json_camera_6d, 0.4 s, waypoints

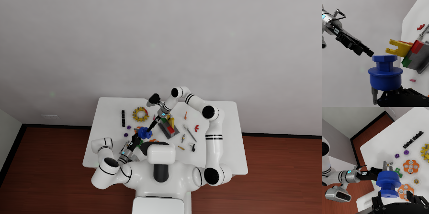R -62 125 1161, -48 61 63, 39 -49 78, 62. L -135 175 1244, 45 -71 54, 23 68 69, 14. Camera 1373, -2 -50 -87
{"right": {"position": [-0.062, 0.125, 1.161], "rotation": [-0.786, -0.619, 0.004, 0.389, -0.489, 0.781], "gripper": 0.062}, "left": {"position": [-0.135, 0.175, 1.244], "rotation": [0.862, 0.184, -0.472, 0.234, 0.681, 0.693], "gripper": 0.014}}

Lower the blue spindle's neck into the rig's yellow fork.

{"right": {"position": [-0.062, 0.125, 1.161], "rotation": [-0.786, -0.619, 0.003, 0.390, -0.491, 0.779], "gripper": 0.062}, "left": {"position": [-0.150, 0.150, 1.237], "rotation": [0.894, 0.306, -0.327, 0.122, 0.535, 0.836], "gripper": 0.000}}
